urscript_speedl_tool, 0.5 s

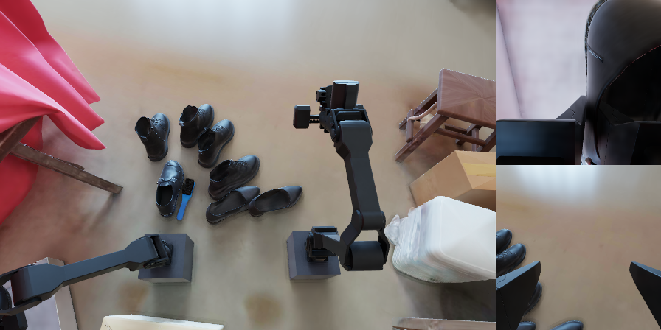R 222 646 514, -2 64 77, 100 0 2, 86. L -713 947 -70, -12 99 6, -86 -7 -50, 3. Camera 1085, 1 89 46, 100 -1 0

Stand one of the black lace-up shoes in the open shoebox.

speedl(in_tool([0.000, 0.000, 0.000, 0.00, 0.00, 0.00]), a=5) # right
rq_move(0) # right
speedl(in_tool([0.006, -0.002, 0.049, 0.00, 0.00, 0.00]), a=5) # left
rq_move(255) # left
